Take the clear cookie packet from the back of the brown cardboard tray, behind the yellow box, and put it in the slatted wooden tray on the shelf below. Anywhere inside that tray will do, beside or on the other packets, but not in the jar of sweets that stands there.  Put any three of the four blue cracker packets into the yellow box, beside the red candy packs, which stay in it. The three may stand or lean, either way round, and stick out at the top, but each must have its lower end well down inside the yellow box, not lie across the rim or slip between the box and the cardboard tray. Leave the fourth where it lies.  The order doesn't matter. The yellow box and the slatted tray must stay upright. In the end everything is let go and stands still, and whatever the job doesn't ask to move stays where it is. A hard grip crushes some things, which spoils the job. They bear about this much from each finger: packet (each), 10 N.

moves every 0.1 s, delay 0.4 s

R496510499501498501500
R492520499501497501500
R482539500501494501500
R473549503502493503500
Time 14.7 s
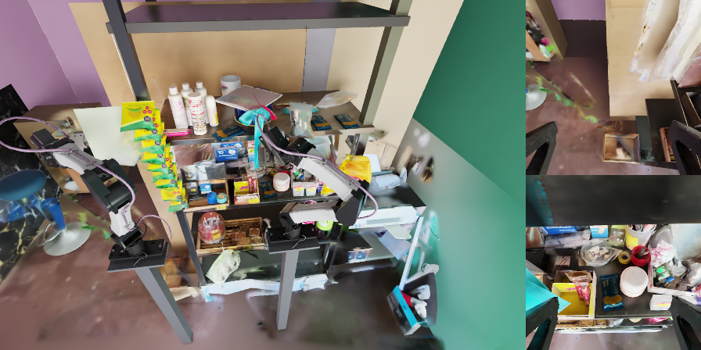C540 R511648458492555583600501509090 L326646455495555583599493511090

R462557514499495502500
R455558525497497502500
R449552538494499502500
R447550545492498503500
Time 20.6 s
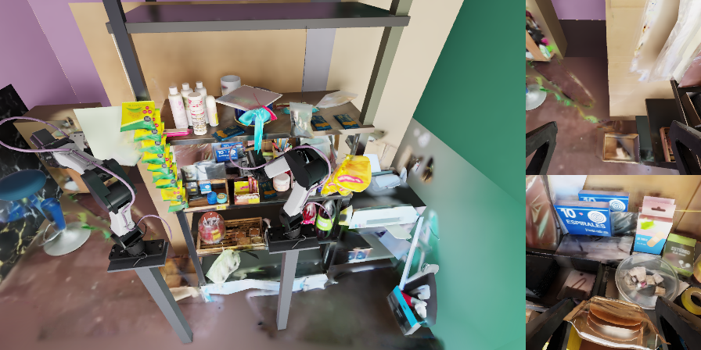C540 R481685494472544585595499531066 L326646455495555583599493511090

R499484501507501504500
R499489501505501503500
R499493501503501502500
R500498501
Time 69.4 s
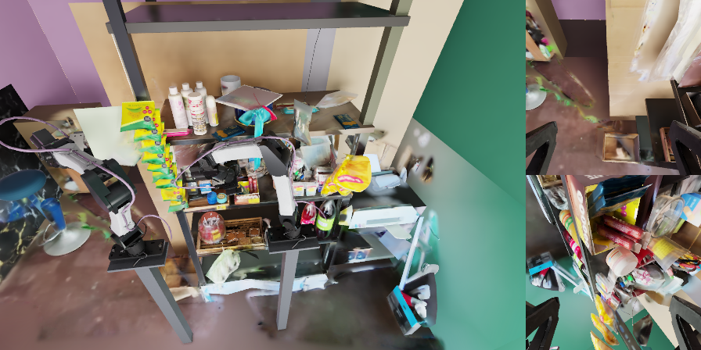C540 R480672450535578552497445584089 L326646455495555583599493511090

R547469488499520540500
R542470489505521535500
R537469491509522531500
R530467495514522525500
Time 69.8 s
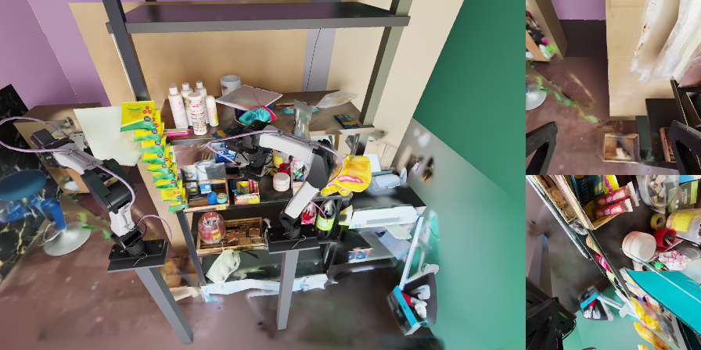C540 R503658449508590543544458580089 L326646455495555583599493511090

R526464500517523520500
R523463503519522515500
R524462505520523511500
R525462509520523507500
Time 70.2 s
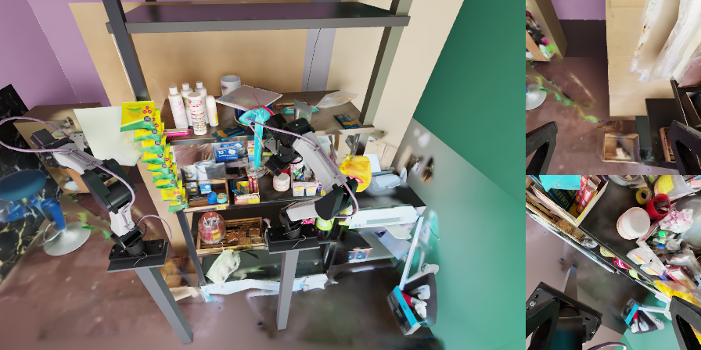C540 R520651444498588547575471559089 L326646455495555583599493511090

R526461511521522504500
R530460517520520503500
R535458523519519502500
R545456536518512503500
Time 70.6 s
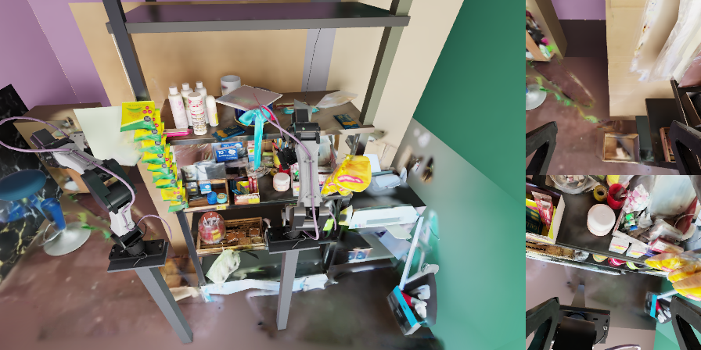C540 R533643441507582556595476522089 L326646455495555583599493511090

R552456545518505504500
R563455553521496505500
R568456558524488504500
R565457559527480502500
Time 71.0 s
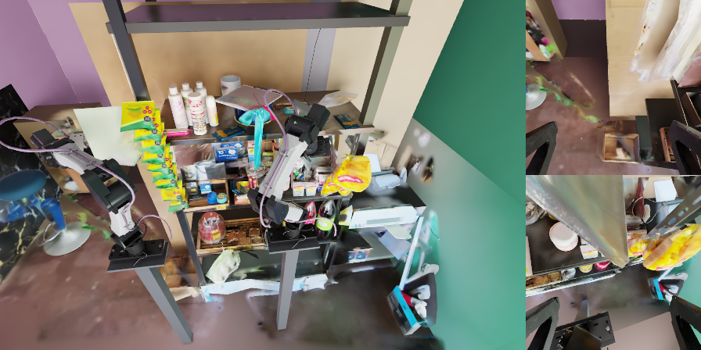C540 R546635441525577559597481484089 L326646455495555583599493511090

R560457557530476499500
R548459550530476496500
R536459543530477494500
R523463533526481493500
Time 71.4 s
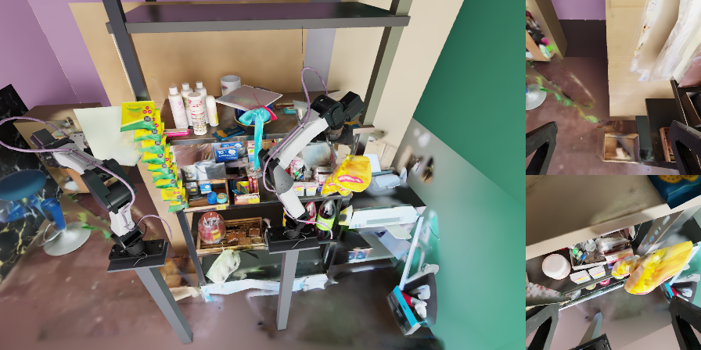C540 R571627455516573566597500477089 L326646455495555583599493511090

R517467526523484493500
R507473517518489493500
R501477511514492493500
R497480507511495493500
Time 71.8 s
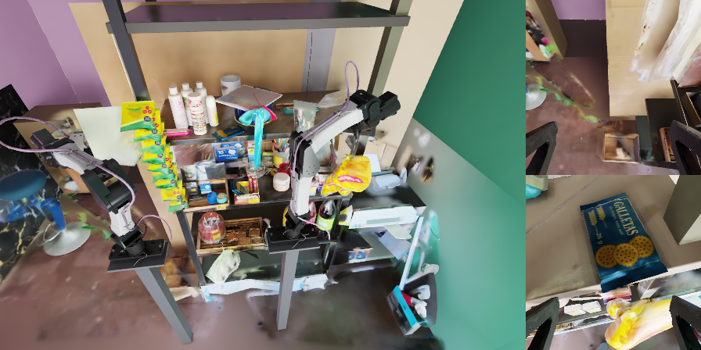C540 R586622467502560580599508492089 L326646455495555583599493511090

R498481506509496493500
R498483505508497493500
R498483505508497494500
R498485504507497494500
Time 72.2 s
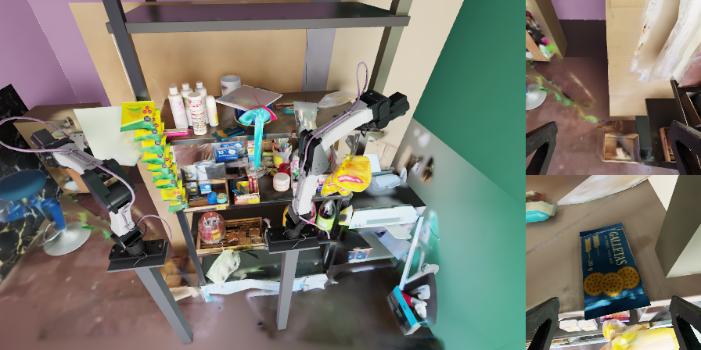C540 R589619472495552585600508501089 L326646455495555583599493511090

R498488502505498495500
R497491501503499496500
R497495500
R498498499
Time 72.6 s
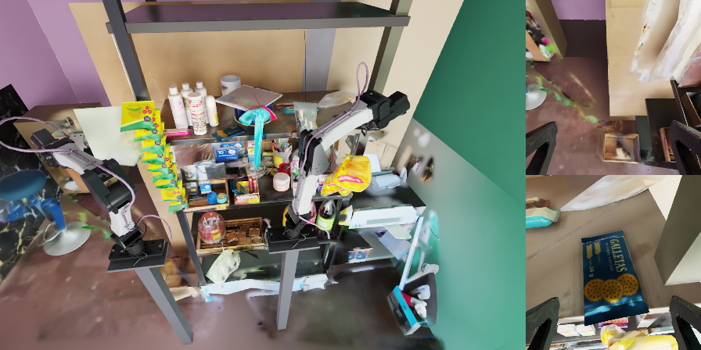C540 R590617473495548587600506503089 L326646455495555583599493511090

hold
R502504500
R502505500
R502505500
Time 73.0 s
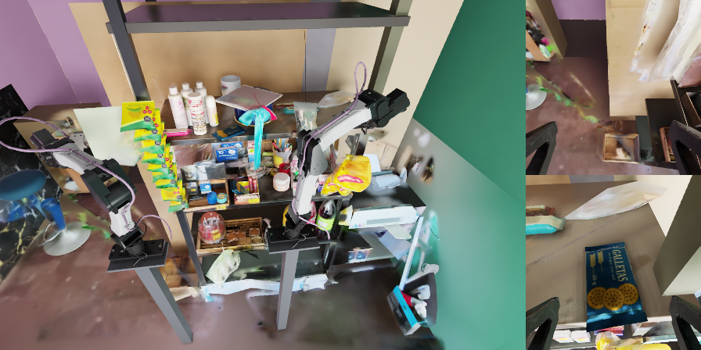C540 R589614474496544589600500505089 L326646455495555583599493511090

R502504500
R502504500
R502504500
R502504500
R502504500
R502503500
R502502500
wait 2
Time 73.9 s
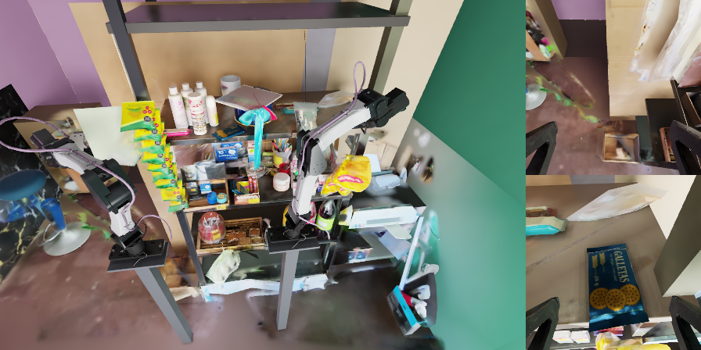C540 R589614473495545589600501505089 L326646455495555583599493511090

hold
hold
R500505503498497499491
R499511507496494499491
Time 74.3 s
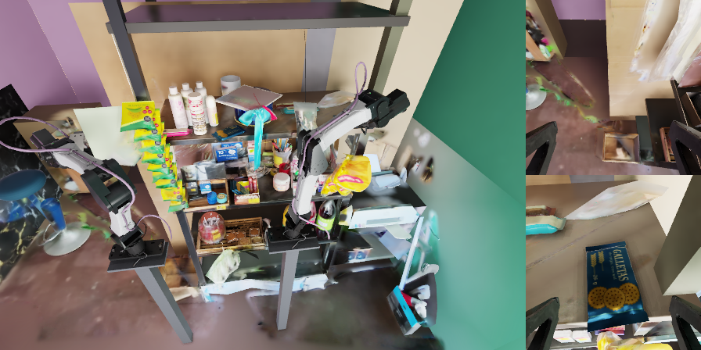C540 R589615474495545589600502505089 L326646455495555583599493511090

R499518511495492499495
R497522512494491499500
R494519511495492498494
R494517509497494498494
R495516506498496499500
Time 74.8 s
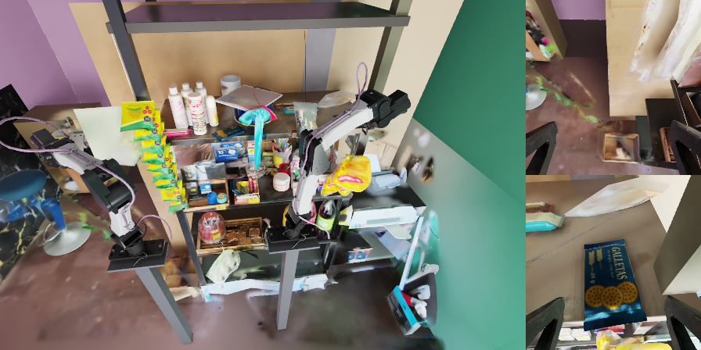C540 R590617474493547588600503506081 L326646455495555583599493511090

R497515505499497498500
R496506504500497496500
R495502503500498497500
R494502502
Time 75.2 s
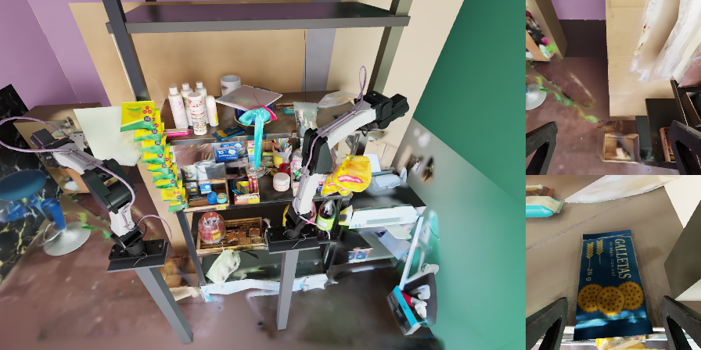C540 R589623477487550585599504513075 L326646455495555583599493511090

R494502501
R494502501
R494502501
R494501501
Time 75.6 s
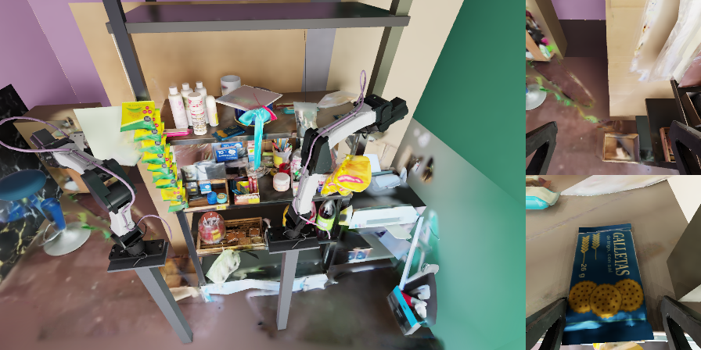C540 R590625478486550585599502514075 L326646455495555583599493511090

R495501500
R497501499
hold
hold
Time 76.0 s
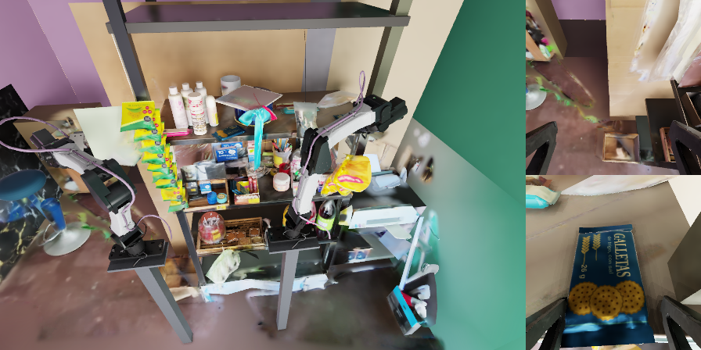C540 R590625478486550585599501515075 L326646455495555583599493511090

hold
hold
R499500500
R497500499
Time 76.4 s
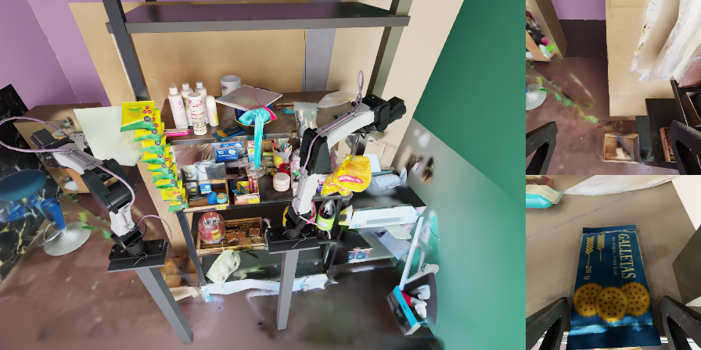C540 R589625478486551585599501516075 L326646455495555583599493511090

R497500499
R498500499
R499500500500500500484
R500500500500500500484
R500500500500500500491
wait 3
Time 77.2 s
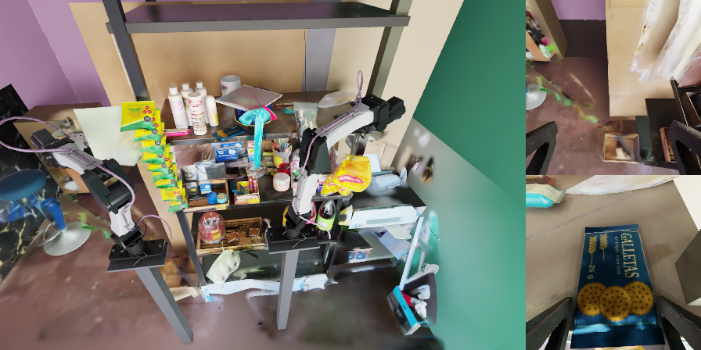C540 R588625478486551585599501516064 L326646455495555583599493511090

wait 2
R501495499
R501490498
R501481490501504499500
R502473484503507498500
R491471471499514492500
R479468459495520485500
R460468447489527477500
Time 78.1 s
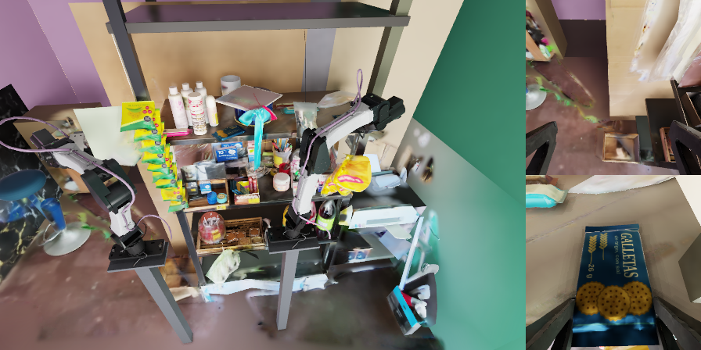C540 R587624477486552584599502515060 L326646455495555583599493511090

R451470441486531472500
R452484439485531472500
R457496441486529473500
R466516450486519479500
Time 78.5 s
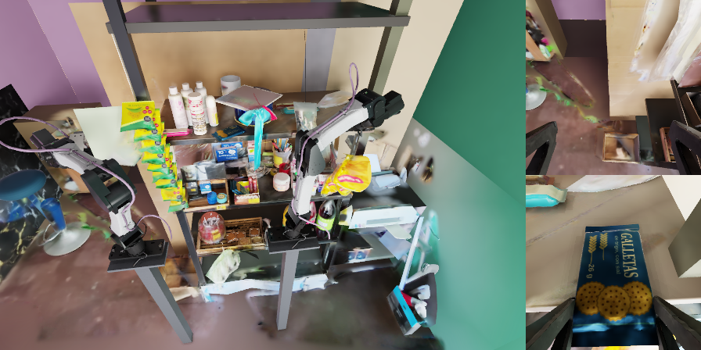C540 R583619469500557582600496503060 L326646455495555583599493511090

R471524458487510483500
R477532475488498489500
R477535487489489492500
R477534498491482495500
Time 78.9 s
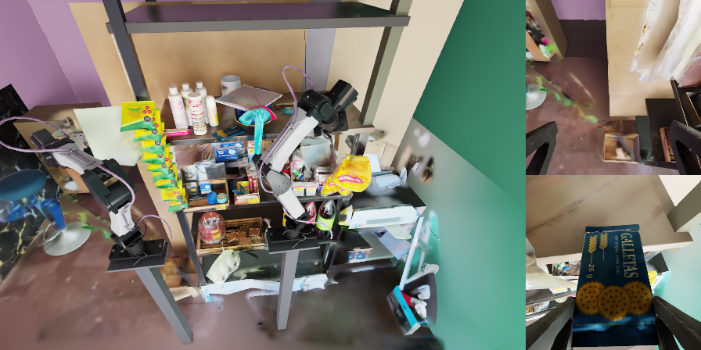C540 R560614448535563569593466484060 L326646455495555583599493511090

R476532505493479496500
R474529511494478497500
R470528516494476497500
R466528518493477495500
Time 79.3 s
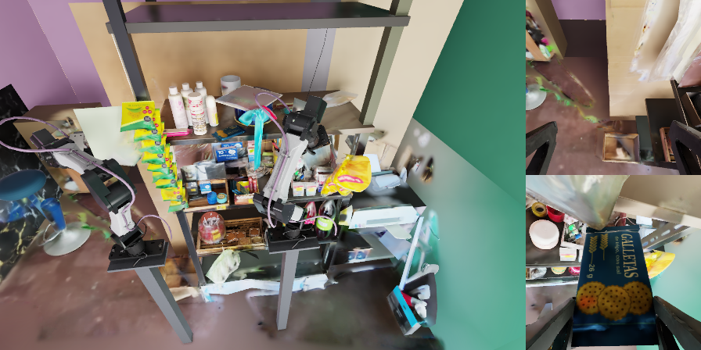C540 R544629440528572563589456510060 L326646455495555583599493511090

R462528519492477494500
R453530521491476489500
R447533523490478484500
R438537522493479476500
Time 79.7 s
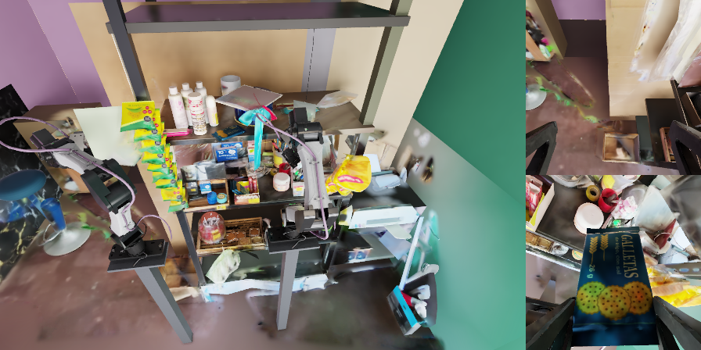C540 R533641442510580559579457544060 L326646455495555583599493511090

R433538520497481472500
R432537518504484471500
R434534516510487472500
R442529514513490477500
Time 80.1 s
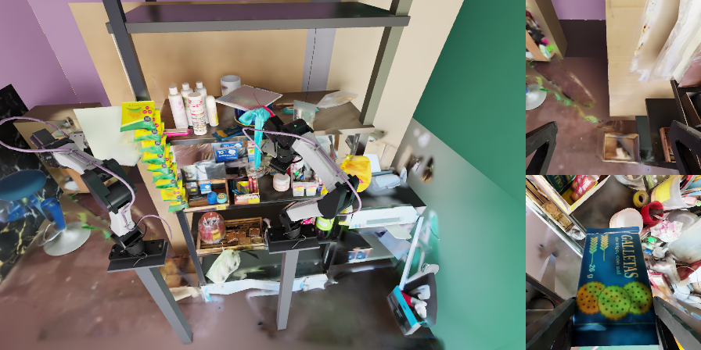C540 R517654446505588546549458576060 L326646455495555583599493511090

R451523513514492482500
R463514513513495488500
R469507512512496493500
R478498511510498499500
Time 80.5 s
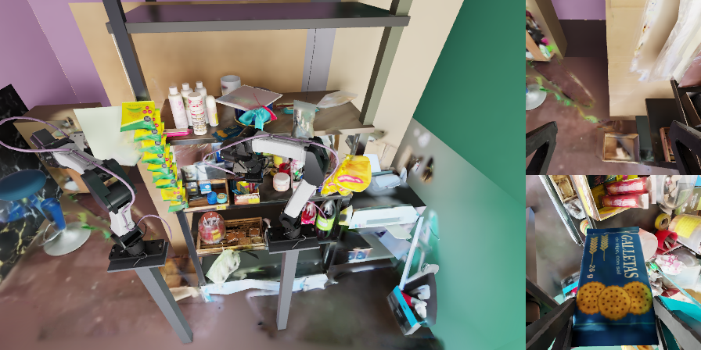C540 R495669449527585545510451587060 L326646455495555583599493511090

R485494509508499502500
R491492508506500503500
R492493507505500503500
R492494506504500502500
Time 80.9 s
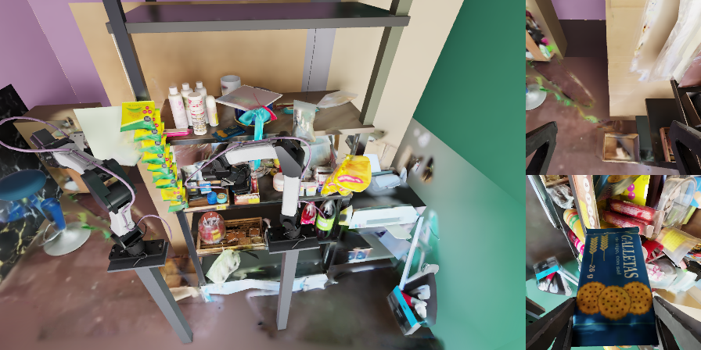C540 R484676450538576553493445583060 L326646455495555583599493511090

R492494506504500502500
R493495505503500502500
R497498503
hold
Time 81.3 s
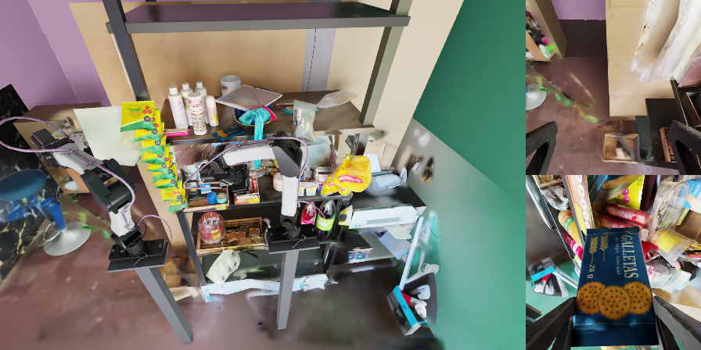C540 R483676451538574556493443582060 L326646455495555583599493511090

hold
hold
hold
R492497500501498499500
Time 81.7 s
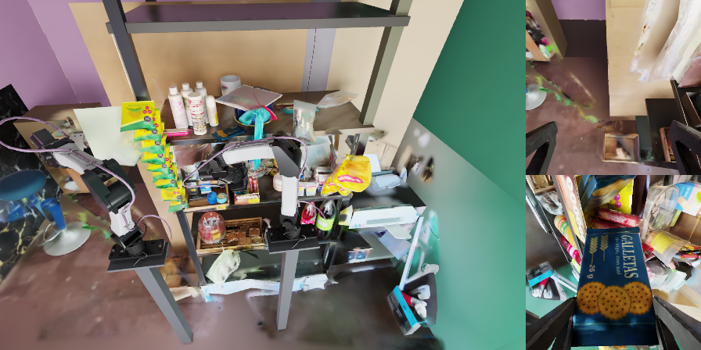C540 R481675452536573558494440580060 L326646455495555583599493511090

R484493501501496498500
R472489502503493496500
R468486502503491494500
R467489504503492493500
R470492506502493493500
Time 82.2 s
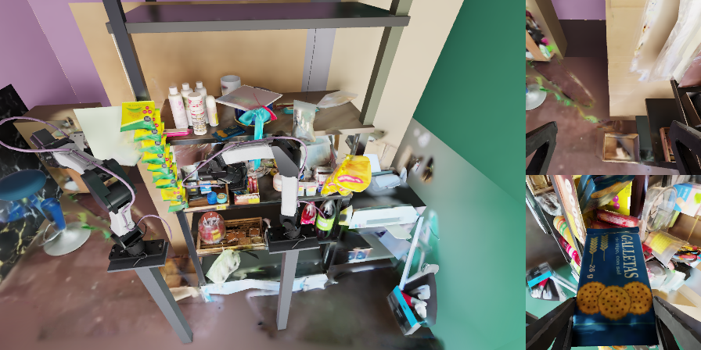C540 R479674453535573559493439579060 L326646455495555583599493511090

R476498508501495493500
R480502509500497493500
R487508508500498492500
R493511507499499491500
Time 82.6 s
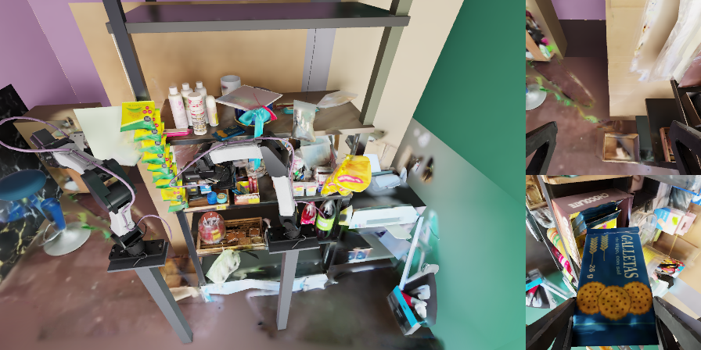C540 R465671454532570564487436576060 L326646455495555583599493511090

R499514506499499490500
R500515506500499490500
R501514505500499491500
R500514505500499491500
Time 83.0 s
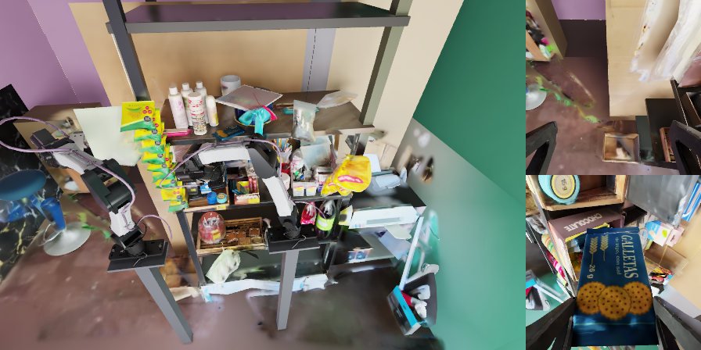C540 R458673456532568565484436575060 L326646455495555583599493511090

R501509504500499493500
R502504504500500495500
R507500503
R511499503
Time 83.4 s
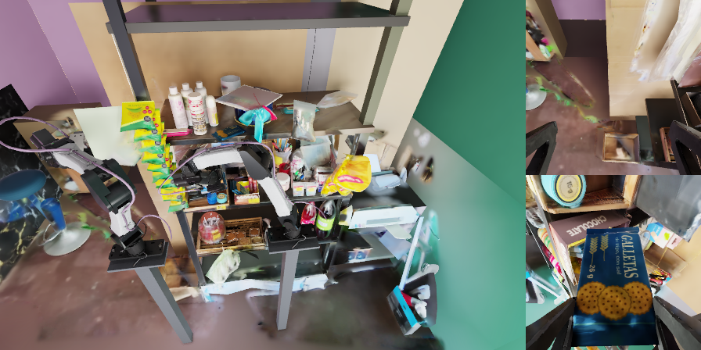C540 R457678457537566566478437575060 L326646455495555583599493511090

R515497503
R519495503
R520489504
R520484503
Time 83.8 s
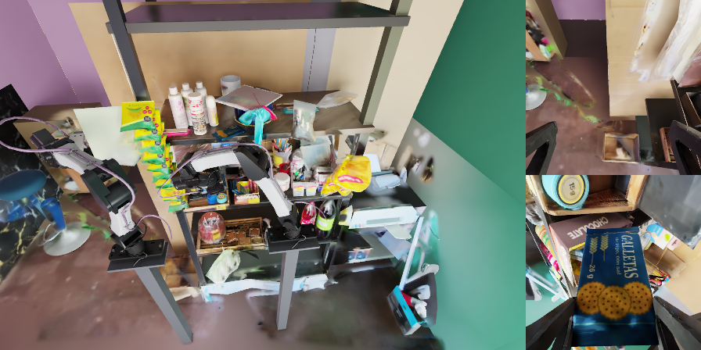C540 R456680458539564566476438574060 L326646455495555583599493511090

R522483503
R524485503
R527490502
R527493502
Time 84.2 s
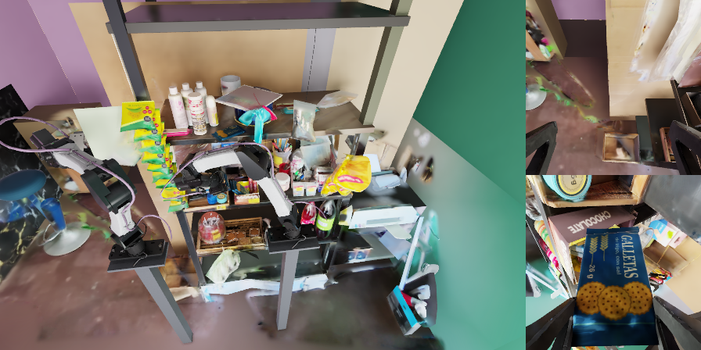C540 R459680458540564566475438575060 L326646455495555583599493511090

R523500500
R518506500
R512505500
R509502501
